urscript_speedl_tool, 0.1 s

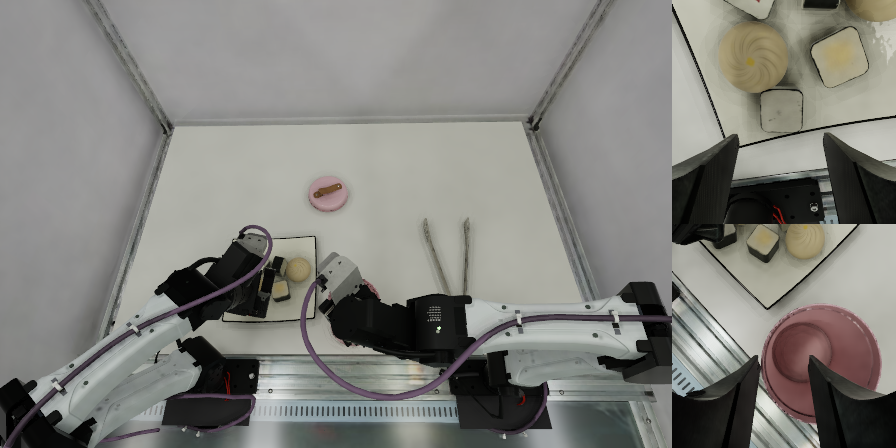R -7 668 198, -57 62 53, 67 -2 74, 36. L -213 763 250, 4 90 43, 98 5 -20, 67. Camera 846, -2 87 50, 100 3 0

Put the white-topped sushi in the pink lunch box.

speedl(in_tool([-0.001, -0.016, 0.005, 0.03, 0.01, -0.04]), a=5) # right
rq_move(150) # right
speedl(in_tool([0.000, 0.000, 0.000, 0.00, 0.00, 0.00]), a=5) # left
rq_move(56) # left
